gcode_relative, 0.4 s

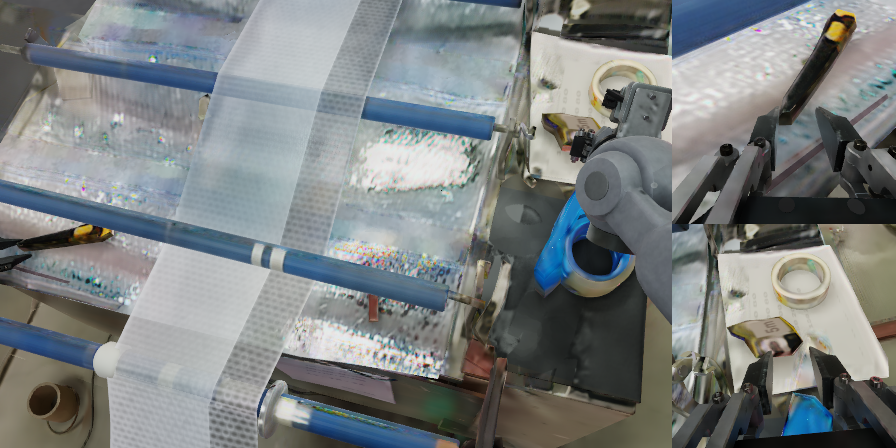R 687 -350 89, 66 -8 -74, -12 -99 0, 35. L 431 518 11, 59 -52 -61, -67 -75 -1, 32. Camera 196 -168 822, 39 20 -90, 19 -97 -13

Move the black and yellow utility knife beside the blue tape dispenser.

T1 G91 G1 X-47.0 Y34.7 Z8.2 A-0.2 B1.1 C-0.1 S34.9
T2 G91 G1 X-2.6 Y-2.9 Z0.1 A0.0 B-0.1 C-0.8 S27.6
